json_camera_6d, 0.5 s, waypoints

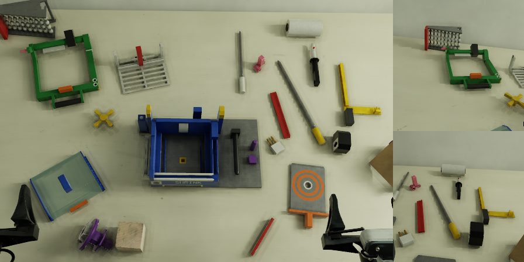R 286 121 684, 1 -79 61, 100 -1 -4, 100. L -335 109 664, -8 -81 58, 100 -9 0, 100. Camera 849, 4 -42 -91
{"right": {"position": [0.286, 0.121, 0.684], "rotation": [-0.034, -0.614, -0.789, 0.999, -0.010, -0.035], "gripper": 0.100}, "left": {"position": [-0.335, 0.109, 0.664], "rotation": [-0.053, -0.578, -0.814, 0.996, -0.093, 0.001], "gripper": 0.100}}

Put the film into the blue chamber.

{"right": {"position": [0.284, 0.069, 0.644], "rotation": [-0.044, -0.669, -0.742, 0.999, -0.014, -0.047], "gripper": 0.100}, "left": {"position": [-0.335, 0.109, 0.664], "rotation": [-0.053, -0.578, -0.814, 0.996, -0.093, 0.001], "gripper": 0.100}}
